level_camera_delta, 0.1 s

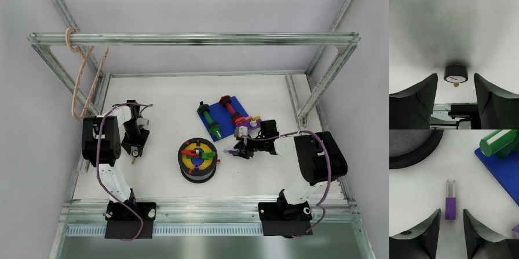R 148 943 438, -85 50 17, 20 0 98, 33. L -312 949 443, -5 99 -12, 98 3 -20, 51. Camera 969, -3 86 51, 100 4 0

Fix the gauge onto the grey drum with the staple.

R501504500500501499499 L500502500500501499501
